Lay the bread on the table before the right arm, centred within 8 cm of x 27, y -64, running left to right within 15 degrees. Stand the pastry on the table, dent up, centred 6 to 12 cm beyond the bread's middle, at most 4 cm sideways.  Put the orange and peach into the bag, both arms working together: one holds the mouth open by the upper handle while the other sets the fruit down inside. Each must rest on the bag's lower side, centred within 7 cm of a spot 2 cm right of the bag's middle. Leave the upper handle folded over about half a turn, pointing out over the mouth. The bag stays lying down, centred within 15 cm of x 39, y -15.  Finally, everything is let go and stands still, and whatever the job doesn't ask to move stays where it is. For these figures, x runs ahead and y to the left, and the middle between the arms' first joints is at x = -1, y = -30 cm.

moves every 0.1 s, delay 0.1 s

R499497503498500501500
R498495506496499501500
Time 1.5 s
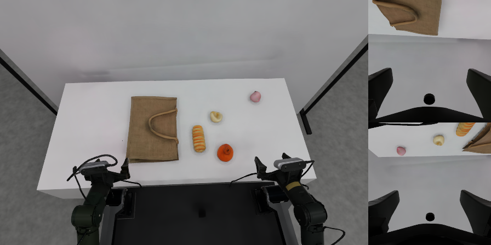C561 R574686319484546588401491487100 L430690318502551586400506499099

R494489515490498502500
R491483523486497504500
R487482532483497504500
R485483538482498504500
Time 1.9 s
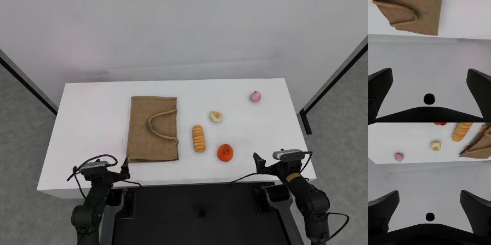C561 R571683324479558579402486485100 L430690318502551586400506499099

R482488543482498503500
R477492546482498503500
R472499549482498502500
R471504552483499501500
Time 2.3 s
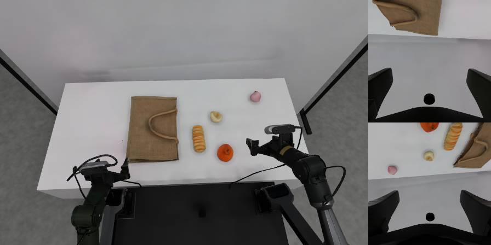C561 R564681337476574563403481485100 L430690318502551586400506499099

R468513554483500499500
R465519554483500498500
R462529552483500497500
R460535550483500496500
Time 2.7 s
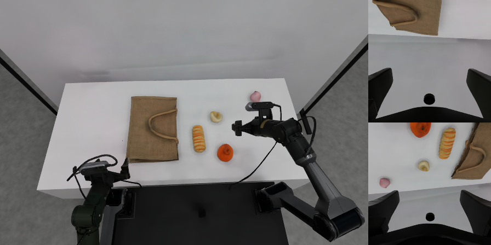C561 R551689355479588542402482489100 L430690318502551586400506499099

R458545546484500495500
R456549543485500495500
R457556536486500494500
R457560532486500494500
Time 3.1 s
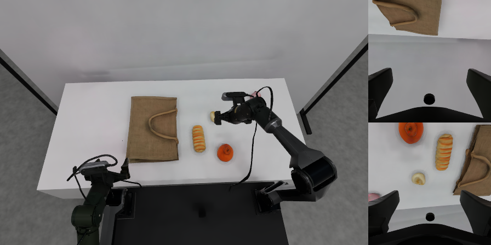C561 R538704367484595526401486491100 L430690318502551586400506499099

R460564525487500493495
R461567521488500493495
R464570514489500493500
R467572509489500492500
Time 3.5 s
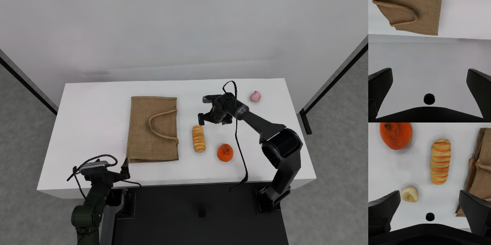C561 R525727372492599510401493493096 L430690318502551586400506499099

R472568504490500492500
R477562501492500493500
R484545500495500495500
R489531501497500496500
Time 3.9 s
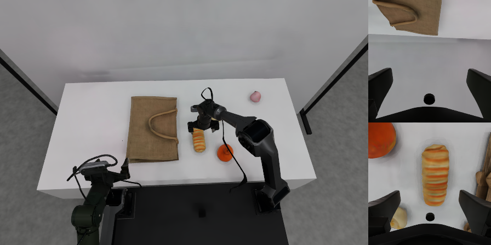C561 R517749371502600498400501493096 L430690318502551586400506499099

R494515503
R497506503
R499502502
R500501502
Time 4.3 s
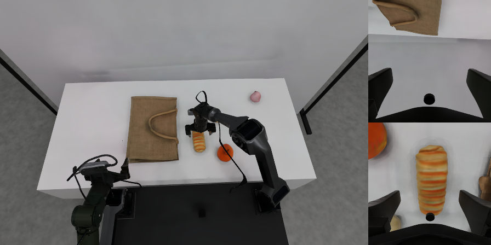C561 R516751372502600498400502493096 L430690318502551586400506499099

R500501502
R500501502
R500501502
R500502501
R501502501
R501502501
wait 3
R499510502
R497518503
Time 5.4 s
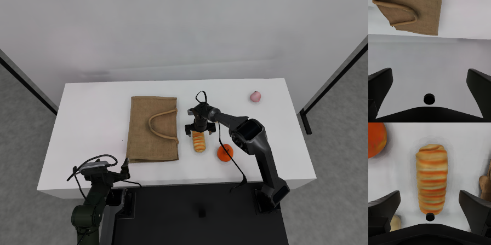C561 R516752372503600498400503493096 L430690318502551586400506499099

R497527503
R497532502
R497530502
R499527501
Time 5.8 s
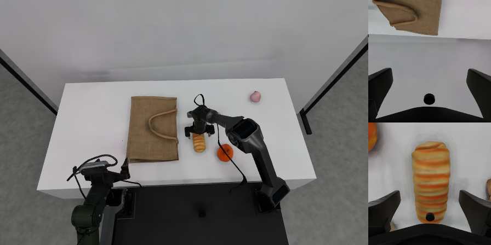C561 R515761373503600498400503493096 L430690318502551586400506499099

R500520500
R501515499
R501509498500500500460
R501505498500500500460
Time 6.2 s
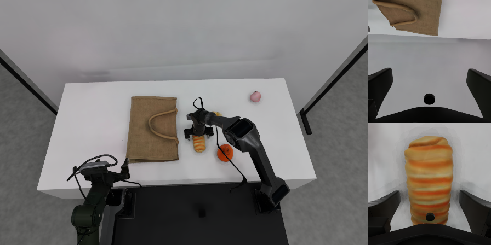C561 R515766373503600499400502493083 L430690318502551586400506499099

R502503497500500500460
R502503497499500500460
R502503497499500500460
R502502497499500499460
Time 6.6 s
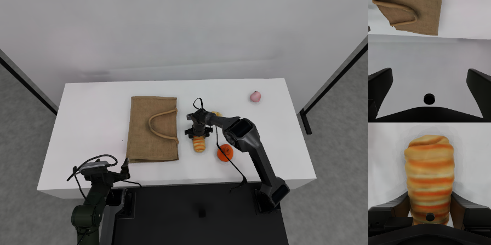C561 R515766374502600499400502492056 L430690318502551586400506499099

R502502497499500499460
R502493497499497500490
R502484497499494500490
R502461498500485500490
R501439497500477500490
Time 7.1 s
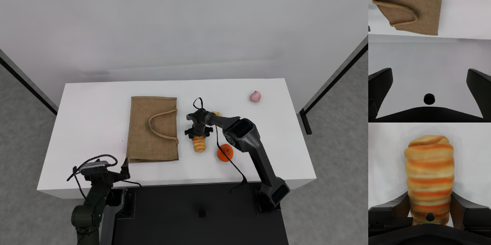C561 R515764373503600499401503487056 L430690318502551586400506499099

R507429497500471500490
R512427497500468500490
R533451494500467500490
R553474491500467500490
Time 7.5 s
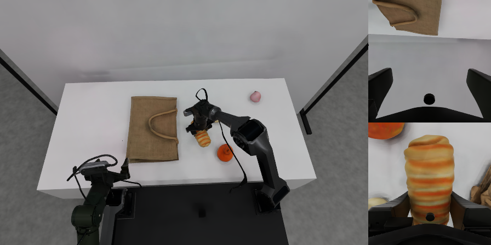C561 R517742372503600499411502455056 L430690318502551586400506499099

R571498488499467500490
R577511486499468500490
R577515487500468501490
R576514488501468502490
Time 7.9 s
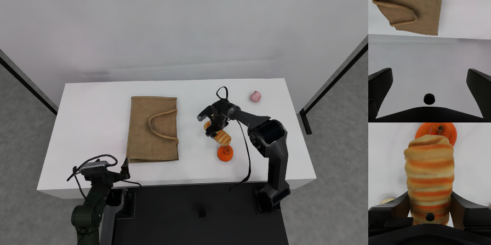C561 R542744368503600497431500427056 L430690318502551586400506499099

R576514488502468502490
R576514488502468502490
R575515487502468501490
R575515487502468501490
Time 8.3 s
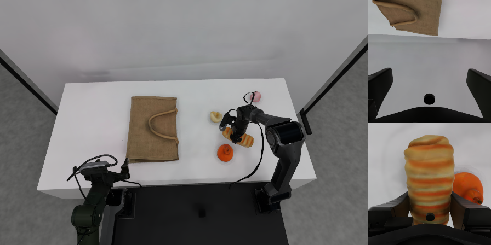C561 R567749365502600497460498408056 L430690318502551586400506499099

R566524488502467501490
R559533489501466501490
R536537493501473501490
R518539494500481501490
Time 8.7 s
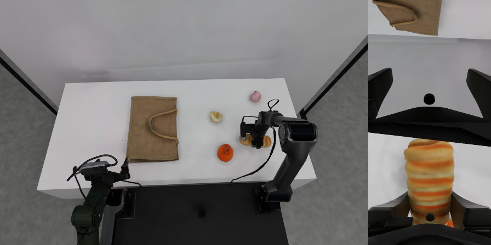C561 R588758362501600499495499400056 L430690318502551586400506499099

R505528496500491501490
R500518496500497501490
R499509496500500501537
R499505495499501501537
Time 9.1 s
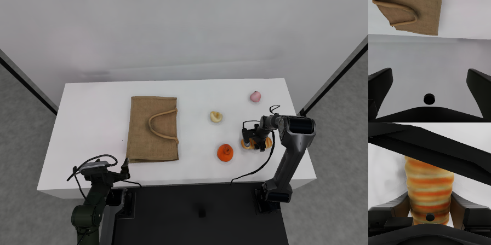C561 R588764363501600501503501400061 L430690318502551586400506499099

R500503494499501501530
R500503494498500501511
R500503494
R500503493
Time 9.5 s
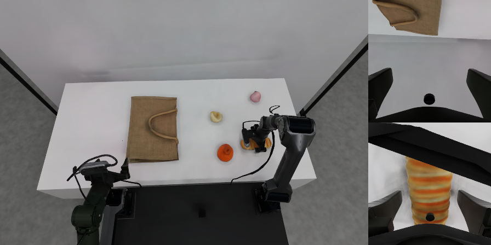C561 R588765363501600501504501400091 L430690318502551586400506499099

R500502495
R500502495
R499502494
R500502495
R500502495
R500502495
R500502495
R500502495
R499502495
R499502495
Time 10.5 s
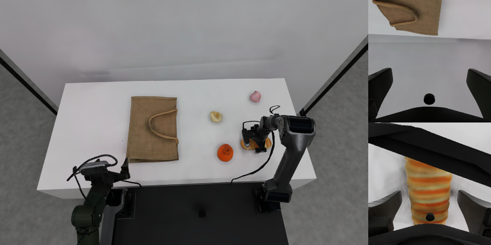C561 R588765363500600501503501400091 L430690318502551586400506499099

R499501496
R500501496
R500501497
R500501497
R500501497
R499501497
R499501497
R500501497
R500500498
R500500498
R499501498
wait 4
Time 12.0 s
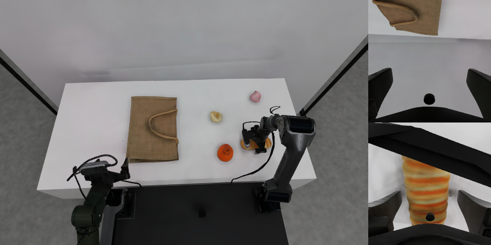C561 R588765362500600500503500400091 L430690318502551586400506499099

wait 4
R500490500
R500481500
R496463504501503500500
R492449509501506501500
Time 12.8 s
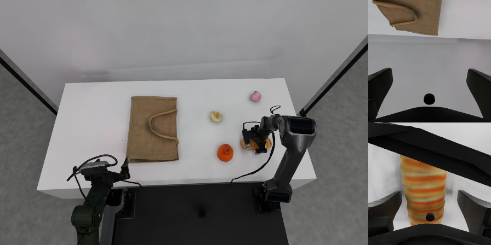C561 R588760361500600498502498400091 L430690318502551586400506499099

R481458521502517502500
R471473531504526503500
R464487537505532504500
R461493540505534505500
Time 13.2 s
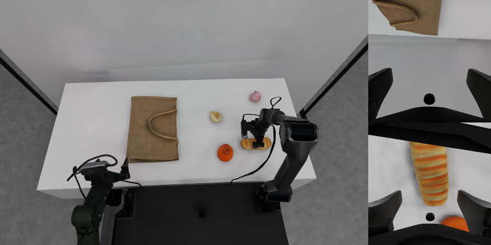C561 R581752368498600501481501402091 L430690318502551586400506499099

R461497540503535505500
R460498540503536505500
R460498540503536505506
R460498540504536505506
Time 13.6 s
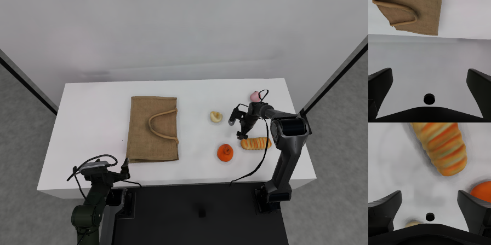C561 R568752379495600506445502416093 L430690318502551586400506499099

R460498540504535505500
R460497540504535505500
R460497540504535505500
R460497541504535504500
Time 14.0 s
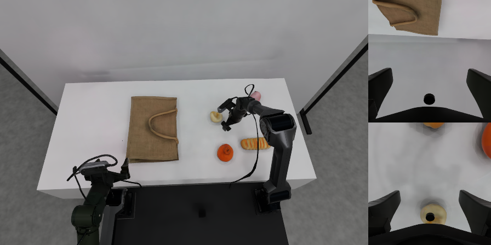C561 R553754392493599512414500448096 L430690318502551586400506499099

R464497538504532503500
R468496534504529503500
R478495526503521502500
R485494520503515501500
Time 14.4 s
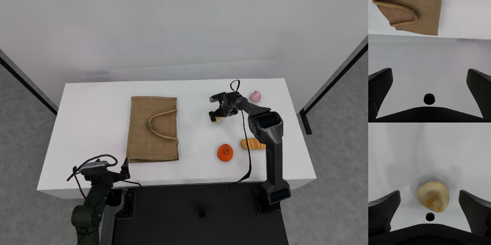C561 R543755400494599515403498475096 L430690318502551586400506499099

R492494513502508500500
R497494509502503500500
R499494507
R499494506
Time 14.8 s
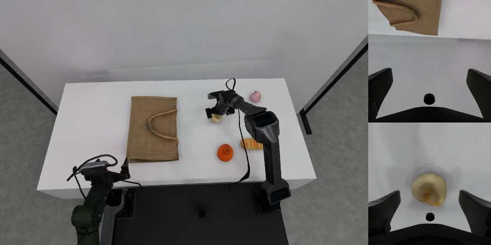C561 R542755402495599515402498481096 L430690318502551586400506499099

R499494506
R499494506
R499494506
R499494506
R499494506
R500495504
R500497502
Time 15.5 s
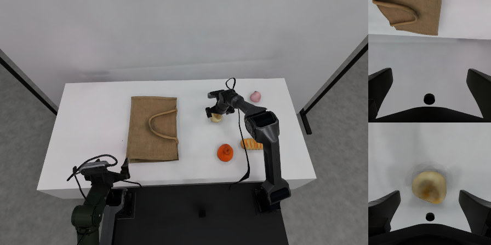C561 R541754403495598517402498481096 L430690318502551586400506499099

R500498501
R500498501
R500498501
R500498501
R500498501
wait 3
R499505502
R499512505
R498521506
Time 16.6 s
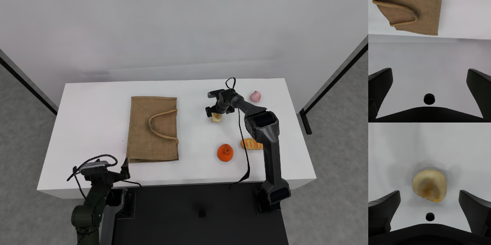C561 R541755404495598517402498480096 L430690318502551586400506499099

R498528507
R498527507
R498524507
R498517506
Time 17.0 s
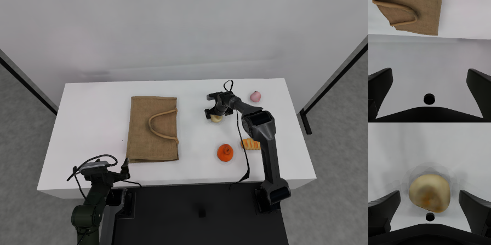C561 R541764405495599516402498480096 L430690318502551586400506499099

R499512505
R499506504502500500460
R499503504502501500460
R499502503501501500460
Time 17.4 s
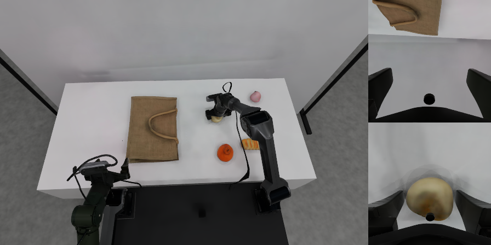C561 R541765405496599516402499480065 L430690318502551586400506499099

R499502502501501501460
R499502502501500501460
R499502501501500501460
R500502501501500501460
